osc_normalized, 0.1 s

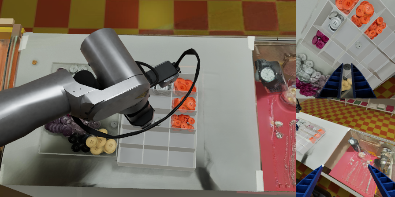R 239 -410 223, 73 32 -61, 39 -92 -1, 102. L 402 27 75, 7 -10 -99, -82 -57 0, 17. Camera 126 19 888, 35 -2 -93, -6 -100 0

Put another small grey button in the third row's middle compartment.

[0.000, 0.000, 0.000, 0.000, 0.000, 0.000, -1.00, -0.021, -0.081, -0.030, -0.007, -0.001, 0.113, 0.96]
